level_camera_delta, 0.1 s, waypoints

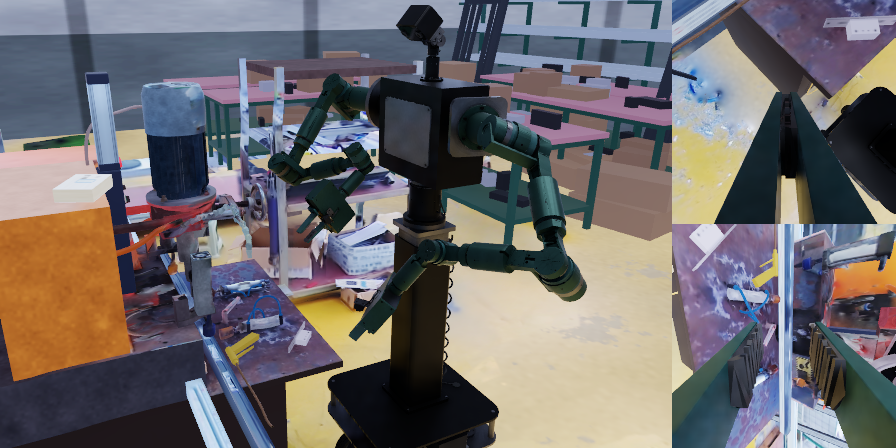R -94 645 1676, -64 57 -51, -52 -82 -25, 33. L 49 758 1282, -54 82 17, 28 -1 96, 0. Base. Camera 904, 0 34 94, 100 0 0

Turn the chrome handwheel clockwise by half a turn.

R481471507512494525499 L500500500501499499500 B500500500
